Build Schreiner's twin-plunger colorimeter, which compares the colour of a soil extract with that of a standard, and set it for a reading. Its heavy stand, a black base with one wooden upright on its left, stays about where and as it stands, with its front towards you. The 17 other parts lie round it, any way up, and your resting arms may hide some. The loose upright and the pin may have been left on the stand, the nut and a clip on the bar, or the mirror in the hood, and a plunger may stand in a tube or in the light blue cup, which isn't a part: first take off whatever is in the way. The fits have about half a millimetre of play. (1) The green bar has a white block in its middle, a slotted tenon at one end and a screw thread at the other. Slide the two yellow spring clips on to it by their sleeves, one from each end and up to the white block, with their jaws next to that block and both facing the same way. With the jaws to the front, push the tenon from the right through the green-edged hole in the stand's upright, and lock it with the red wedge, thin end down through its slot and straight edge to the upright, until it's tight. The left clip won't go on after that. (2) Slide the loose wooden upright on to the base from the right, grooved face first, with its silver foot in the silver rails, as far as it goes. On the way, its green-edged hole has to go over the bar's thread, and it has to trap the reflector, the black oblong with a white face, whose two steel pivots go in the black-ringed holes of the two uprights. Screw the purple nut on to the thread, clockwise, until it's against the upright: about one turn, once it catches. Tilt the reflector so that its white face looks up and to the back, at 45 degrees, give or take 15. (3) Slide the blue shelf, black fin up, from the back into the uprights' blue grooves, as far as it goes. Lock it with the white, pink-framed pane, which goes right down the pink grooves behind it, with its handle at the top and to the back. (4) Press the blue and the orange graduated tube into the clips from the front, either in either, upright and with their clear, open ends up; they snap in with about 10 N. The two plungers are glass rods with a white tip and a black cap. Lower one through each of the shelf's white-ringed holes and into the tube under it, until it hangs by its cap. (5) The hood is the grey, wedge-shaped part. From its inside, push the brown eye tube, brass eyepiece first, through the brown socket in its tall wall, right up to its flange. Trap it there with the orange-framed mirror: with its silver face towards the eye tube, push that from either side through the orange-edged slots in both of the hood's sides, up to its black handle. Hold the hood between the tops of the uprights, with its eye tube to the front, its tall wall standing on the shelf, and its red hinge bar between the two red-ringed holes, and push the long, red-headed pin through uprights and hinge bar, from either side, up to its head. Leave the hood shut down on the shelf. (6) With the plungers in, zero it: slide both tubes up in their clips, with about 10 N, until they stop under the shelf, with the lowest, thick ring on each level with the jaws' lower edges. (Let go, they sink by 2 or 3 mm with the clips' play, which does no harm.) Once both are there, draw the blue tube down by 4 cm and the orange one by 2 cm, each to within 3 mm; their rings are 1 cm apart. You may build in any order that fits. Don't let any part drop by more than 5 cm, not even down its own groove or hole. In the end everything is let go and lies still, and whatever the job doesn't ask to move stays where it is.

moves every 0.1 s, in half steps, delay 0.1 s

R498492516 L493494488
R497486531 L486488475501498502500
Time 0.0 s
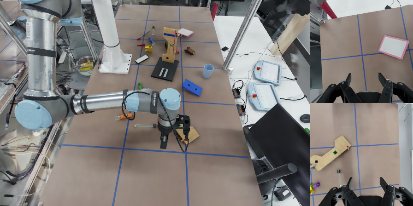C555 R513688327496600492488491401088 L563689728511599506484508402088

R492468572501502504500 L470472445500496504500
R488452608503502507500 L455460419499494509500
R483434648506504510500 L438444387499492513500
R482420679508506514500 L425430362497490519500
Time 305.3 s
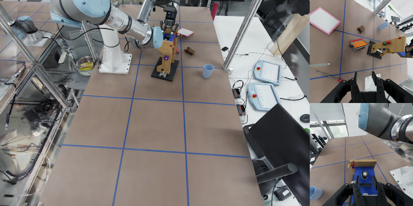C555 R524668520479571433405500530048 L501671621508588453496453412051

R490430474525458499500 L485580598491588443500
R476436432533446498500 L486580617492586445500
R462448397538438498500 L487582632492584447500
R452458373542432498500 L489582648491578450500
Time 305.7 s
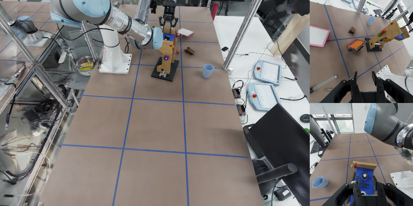C555 R523660519489578438401498514048 L500680632510584446455455422051

R446468356542428498500 L491582658493572454500
R443476348544426498500 L491584669491568456500
R441482343544426498500 L492584677493564460500
R441490343546424497500 L494586683494560462500
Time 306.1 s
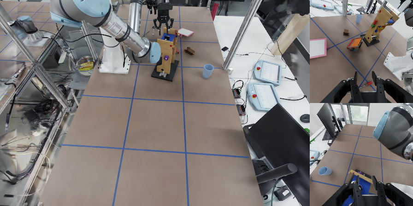C555 R517656503506588452401498485048 L499690651508580440426465443051

R439494344546424497500 L495586685494556464500
R440502345548422496500 L496588686495554465500
R438506348548422496500 L496590686493552466500
R438510352548422496500 L497594686494550468500
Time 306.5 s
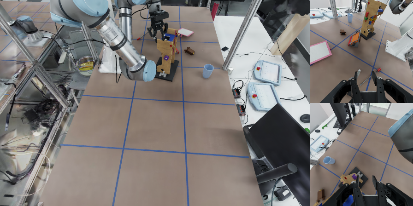C555 R510656484518595474411505455048 L499701673505577437410476463051

R438512357546422497500 L497598684494548468500
R439514361546424497500 L498598670495544470500
R439516365545426495500 L499598657495542472500
R439520367543426496500 L499594623497538475500
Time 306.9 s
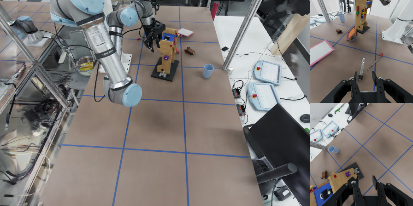C555 R503659466523597500429517431048 L499713695502575434402488483051

R438524368543428496500 L500590592496534478500
R438524368542432497500 L500586543498526484500
R438526368540436497500 L499584503497520488500
R441524377533446498500 L498572477499514492500
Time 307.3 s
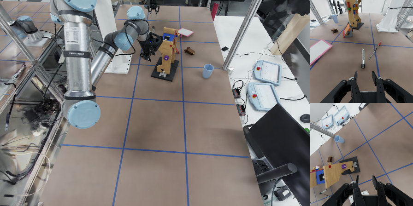C555 R497662451520595524452531418048 L499724707500574433400497497051

R447520386527454498500 L498562467499508496500
R455514406521464498500 L499542470
R464510424514474499500 L498528479
R476506449510484498500 L499516487
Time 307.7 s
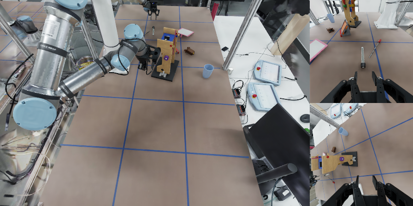C555 R490665437514591539470542414048 L498731704499574432400499501051

R485502467506490498500 L500508494
R493500481504496499500 L500504496
R498500490
R500500496
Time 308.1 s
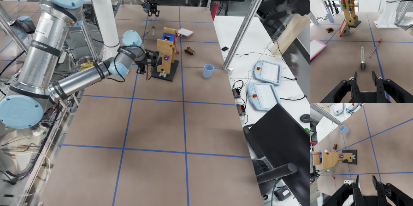C555 R488666433512589543475545414048 L498733703499574432400499501051

hold
hold
hold
hold
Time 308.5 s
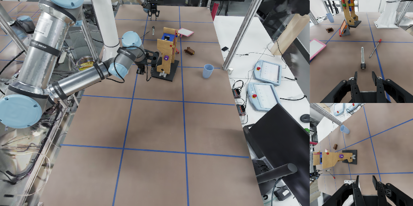C555 R488666432513589543475545414048 L498733703498574432400499502051

hold
L500506494
L499514487
L500532472
L501546459
L500556451
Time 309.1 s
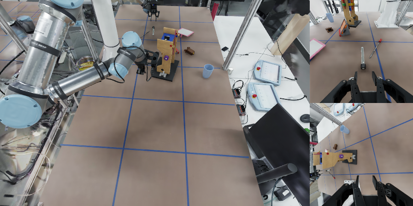C555 R488666432513589543475545415048 L498734701498574432400499502051

L500560446499500498500
L500554451
L500548457
L499540464
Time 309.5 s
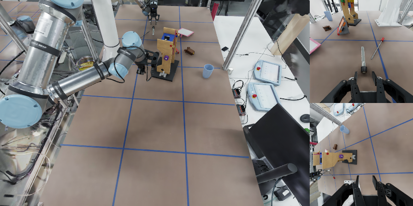C555 R488666432513589543475545414048 L498741695499573432400500502051

L499534470
L498524479
L499514487
L500508494
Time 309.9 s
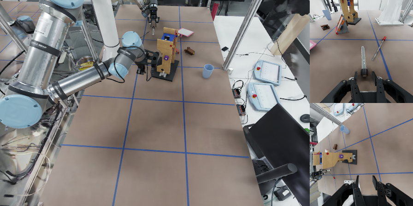C555 R488666432513589543475545414048 L498745691499573432400500502051

L500504496
hold
hold
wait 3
L500500500500500500460
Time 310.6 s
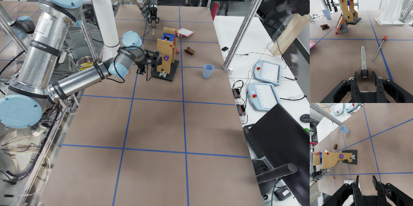C555 R488666432513589543475545414048 L498746691499573432400500502051

L500500500500500500460
L498500501500500500460
L498500501
L501500502500500500463
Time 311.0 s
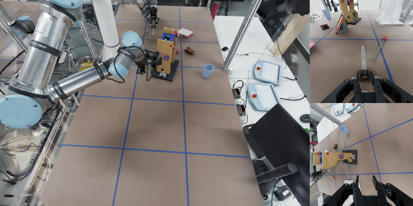C555 R488666432513589543475545414048 L498746691499573432400500502031

L501500502500500500475
L501500502500500500475
L501500502500500500475
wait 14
L499490498
L499480498
L499462498
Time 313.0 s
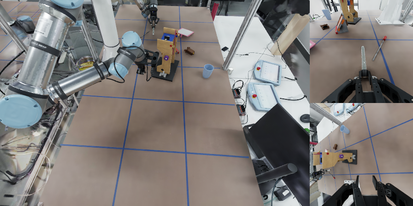C555 R488666432513589543475545414048 L499746691499573432400500502025

L496446501
L496432501
L496420501
L496426501
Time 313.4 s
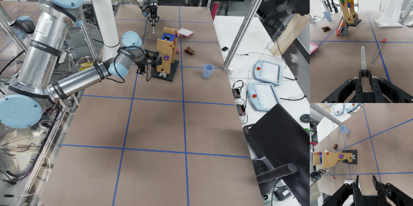C555 R488666432513589543475545414048 L499740690499573432400500501025

L496436501
L498454501
L498472501
L498484501
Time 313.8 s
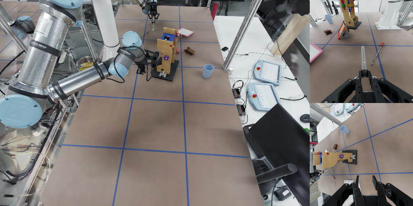C555 R488666432513589543475545414048 L499732690499573432400500501025

L498492501
L496496501
L496498501
hold
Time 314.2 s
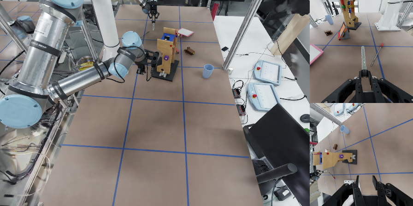C555 R488666432513589543475545414048 L499731690499573432400500501025

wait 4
L505492485502500499490
L510484470504498499490
L525466439508494499490
L540450409510492498490
L563432381516488496490
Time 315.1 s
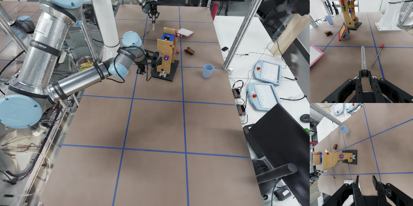C555 R488666432513589543475545414048 L500729687500574433400501501025

L581420361522486496490
L599414352528484494490
L611412351534484493490
L621412354538484494490
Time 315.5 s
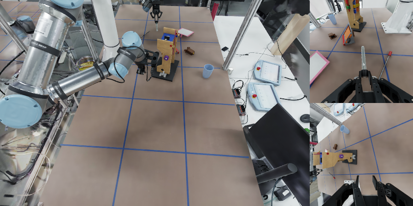C555 R488666432513589543475545414048 L509721672505580440400503496025

L625412359542484492490
L627412362546486493490
L626412367550488491490
L621412371553492492490
